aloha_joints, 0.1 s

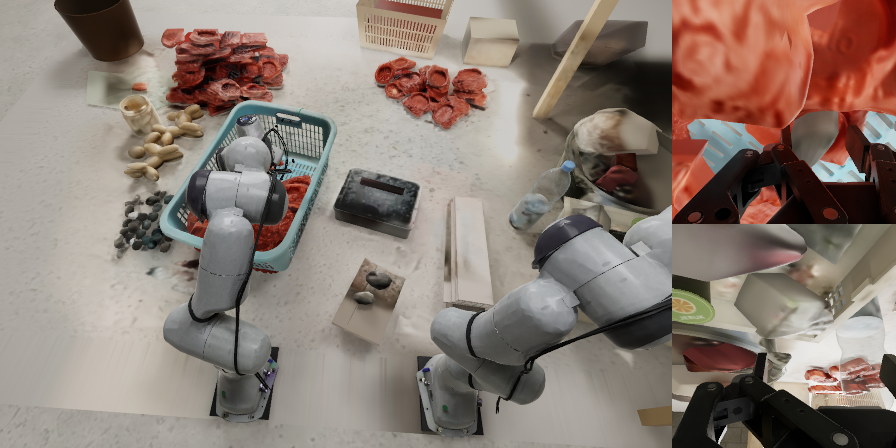R joints -36 3 -28 -123 58 129 -106, 375 -787 280, 69 3 -72, -5 100 -1, 88. L joints -16 40 22 -98 -24 136 78, 678 339 51, 3 -4 -100, 87 49 0, 48. Camera -199 13 1167, 53 4 -85, 6 -100 -1
[-0.273, 0.698, 0.382, -1.714, -0.419, 2.365, 1.359, 0.55, -0.622, 0.054, -0.496, -2.153, 1.011, 2.246, -1.845, 1.00]

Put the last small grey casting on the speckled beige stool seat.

[-0.283, 0.701, 0.387, -1.717, -0.401, 2.367, 1.333, 0.09, -0.622, 0.054, -0.496, -2.154, 1.011, 2.246, -1.845, 1.00]
